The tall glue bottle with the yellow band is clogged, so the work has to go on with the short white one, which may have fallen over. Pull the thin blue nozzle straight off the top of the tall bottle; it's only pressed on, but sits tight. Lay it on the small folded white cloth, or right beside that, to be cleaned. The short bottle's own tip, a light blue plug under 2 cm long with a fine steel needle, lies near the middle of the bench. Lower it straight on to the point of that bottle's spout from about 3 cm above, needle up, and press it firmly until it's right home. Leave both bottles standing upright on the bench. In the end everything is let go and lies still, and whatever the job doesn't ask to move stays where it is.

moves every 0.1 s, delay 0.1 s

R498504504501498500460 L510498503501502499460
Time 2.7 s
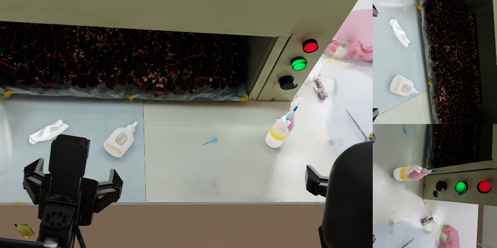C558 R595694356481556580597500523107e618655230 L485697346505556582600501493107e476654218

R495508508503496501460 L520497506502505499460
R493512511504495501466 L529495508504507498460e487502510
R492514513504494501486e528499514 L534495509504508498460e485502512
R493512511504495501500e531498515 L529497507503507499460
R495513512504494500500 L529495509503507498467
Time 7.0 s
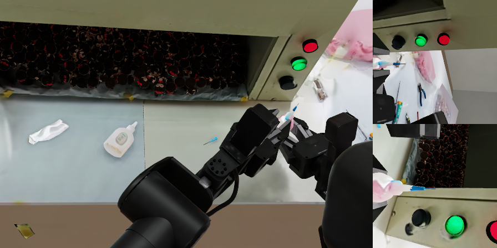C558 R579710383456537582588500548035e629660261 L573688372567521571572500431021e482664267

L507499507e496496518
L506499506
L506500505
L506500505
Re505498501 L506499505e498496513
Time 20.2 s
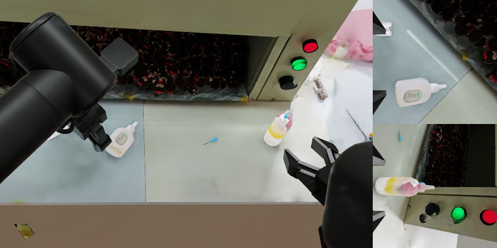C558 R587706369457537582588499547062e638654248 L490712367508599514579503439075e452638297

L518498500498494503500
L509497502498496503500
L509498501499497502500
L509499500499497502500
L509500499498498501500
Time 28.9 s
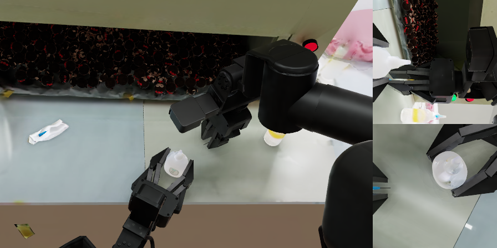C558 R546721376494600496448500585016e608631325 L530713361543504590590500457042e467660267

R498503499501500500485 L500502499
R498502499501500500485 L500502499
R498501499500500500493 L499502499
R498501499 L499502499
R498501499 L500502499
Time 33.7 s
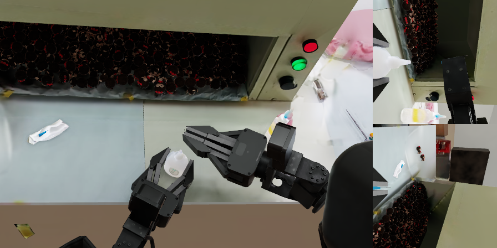C558 R529687359411510544543488589005e630658273 L530713361543504590590500457042e467660267

R500499498501506518496 L500502499
R500500499501506516496 L500502499
R499501498501505514496 L499502499
R500504499501503508496 L499502499
R500508501500502503496 L500502499
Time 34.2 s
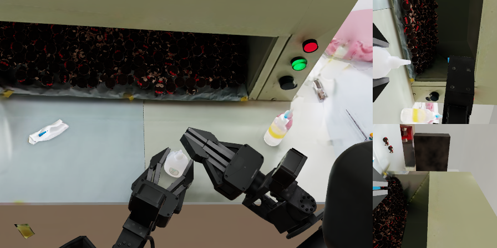C558 R528687358416486552552500585005e620662270 L530713361543504590590500457042e467660267

R501508502 L500502499
R500506502500501501496e498500509 L499502499
R501504502e501499510 L499502499
L500502499
L500502499
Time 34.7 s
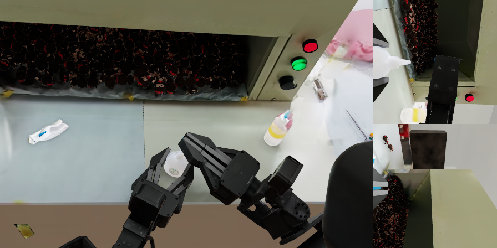C558 R528690358416485553553501585005e617662271 L530713361543504590590500457042e467660267

L499502499
L499502499
L500502499
L499502499
L499502499
L500502499
L499502499
L499502499
L500502499
L499502499
L499502499
R502501499 L500502499
R504501498 L499502499
R503504498 L499502499
R501506499 L500502499
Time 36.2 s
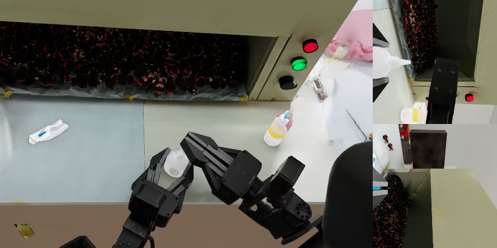C558 R529690358417485553554501584005e618662272 L530713361543504590590500457042e467660267

R499507500e498499509 L500502499
R499506500e498499510 L499502499
R498508499 L499502499
R499508499 L500502499
R499508499 L499502499
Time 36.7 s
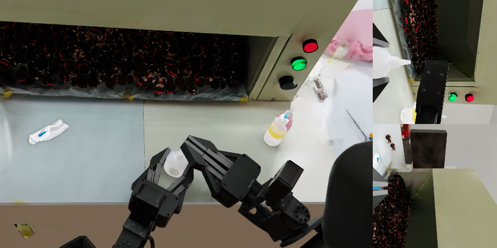C558 R529693358417484553554501584005e616662274 L530713361543504590590500457042e467660267

R500509499 L499502499
R500510500e496499509 L500502499
R500507500e499499508 L499502499
R500504499 L499502499
R500502499 L499502499
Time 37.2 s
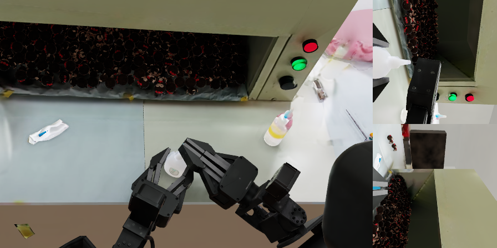C558 R529695358417484553553501585005e614662276 L530713361543504590590500456042e467660267

R500502499 L499502499
R500503499 L499502499
R500503499 L499502499
R500502499 L499502499
R500502499 L499502499
R500503499 L499502499
R500503499 L499502499
R500502499 L499502499
R500502499 L499502499
R500503499 L499502499
R500505499 L499502499
R500508499 L499502499
R500510499 L499502499
R500510498 L499502500
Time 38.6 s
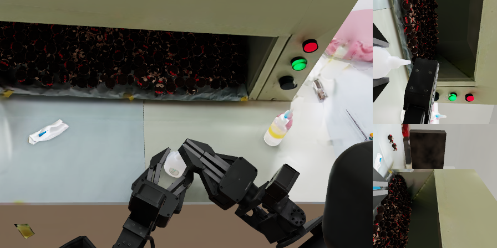C558 R529696358417483553554501584005e614662277 L530713361543504590590500456042e467660267

R501510498498499499496
R501513498497499498496e503499505
R501514497497500497496e504498505
R500516496497499496496
R501515496497499497496
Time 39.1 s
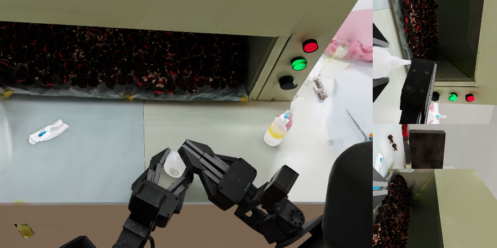C558 R529697358417483553553501585005e613662279 L530714361543504590590500457042e467660267

R501515496497500497496
R501515497497500497496
R501514496497500498496
R501510497497500498496
R500503498499499499496
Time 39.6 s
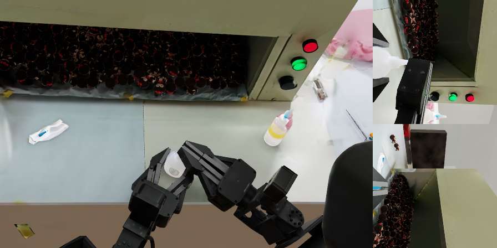C558 R529698358417485553554501584005e613662279 L530713361543504590590500457042e467660267

R500500498
R500497499500500501496
R500497499
Re503499503 L499502500
Re503499503 L499502500
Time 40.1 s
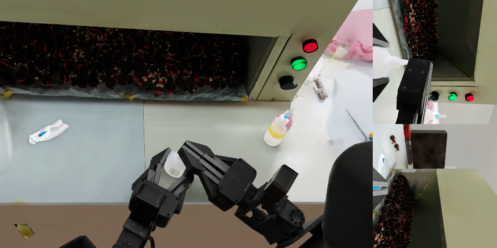C558 R529698358417485554554502584005e614662279 L530713361544504590590500456042e467660267

R499499498 L499502500
L499502500
L499502500
L498502500
L498502500
L498502500
L498502500
L498502500
L498502500
L498502500
R499499500500499500526 L498502500
R499499500500499500526 L498502500
R500501501500500499519 L498502500
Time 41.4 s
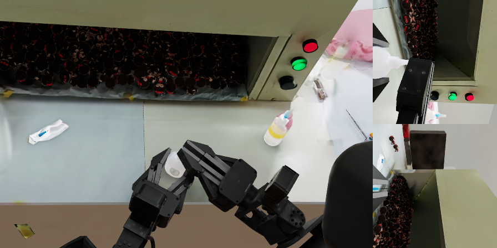C558 R529697357416484552553502585025e614661280 L530713361544504590590500456042e467660267

R501502502500501499505 L498502500
R502502502 L498502500
R502502502 L498502500
R501503502 L499502500
R511501496 L499502500499500501523
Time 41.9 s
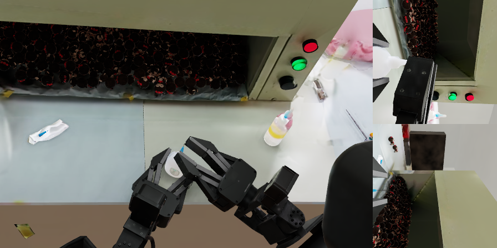C558 R529697357416484552553501585029e617661279 L530713361544504590590500456042e467660267

R521499489 L498502500499500501523
R528500483 L499500500500500500520
R530498481 L502494501502500498506
R522500487 L503494500
R519500489 L499493492
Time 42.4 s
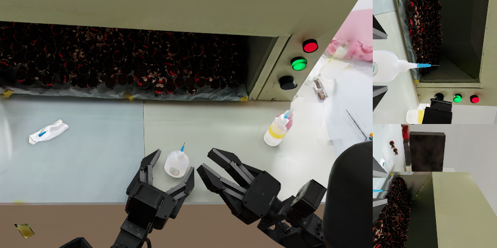C558 R540695350416484552552500585029e627659274 L529716360543507590590501457063e465660266

R522497488 L495491483
R517500493 L492490480
R506502499 L494488481
R501502502 L495488485
R502503503 L497491488
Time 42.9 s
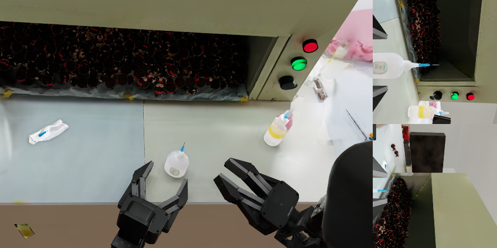C558 R545693346416484552552501585029e633658271 L524713351543506590590501457063e459658261

R502503503 L499491491
R502503503 L500490493
R502503503 L500490494
R502503503 L500491494
R501502502 L500491494
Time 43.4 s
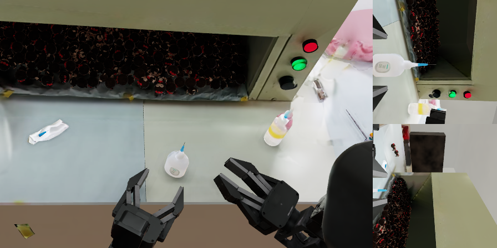C558 R546693347416484552553501585029e633658271 L523712348543506590590501457063e456656259

L500491494
L500492496
L502493498
L503493500
L503494500
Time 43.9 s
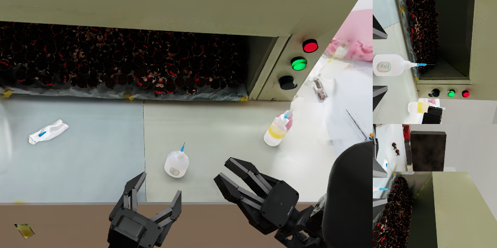C558 R546694347416484553553501585029e633658271 L522710346543506590590501457063e454655257

L502494500
L502494500
L503494500
L503494501
L503494501
L503494501
L503494501
L503494501
L502496500
L502496500
L503496500
L503496501
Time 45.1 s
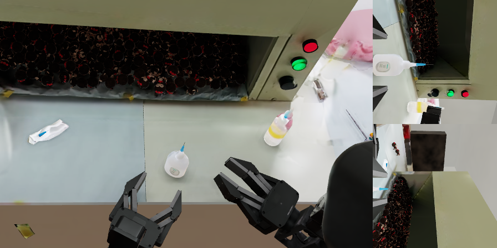C558 R546694347417484553553501585029e633658271 L522710346543506590590501457063e454655257

L502496501
L502496500
L503496500
L502496501
L502496501
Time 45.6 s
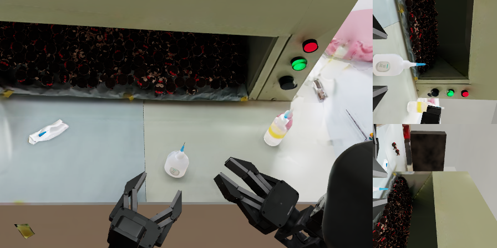C558 R546694347417484553553501585029e633658271 L522710346543506590590501457063e454655257

L502496501
L502496500
L503496500
L502497500
L502497500
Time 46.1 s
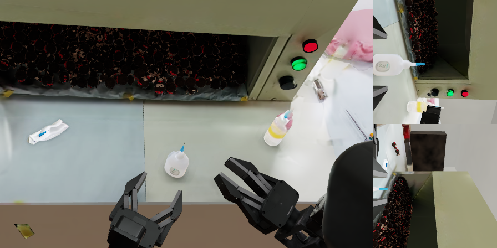C558 R546694347417484553553501585029e633658271 L522710346543506590590500457064e454655257

done
